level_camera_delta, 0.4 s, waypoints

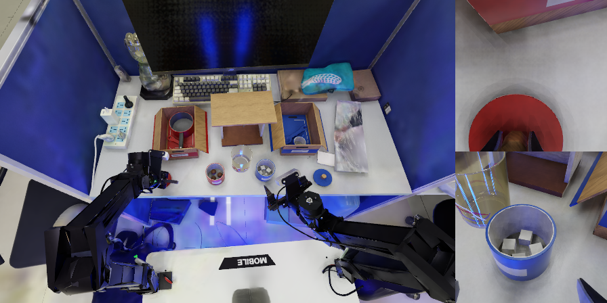R 161 772 256, -44 45 77, 87 0 50, 85. L -262 808 289, 7 92 40, 98 0 -18, 18. Camera 833, -1 90 44, 100 2 0

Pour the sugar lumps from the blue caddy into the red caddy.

R477535541516500510501 L511471492506502498554
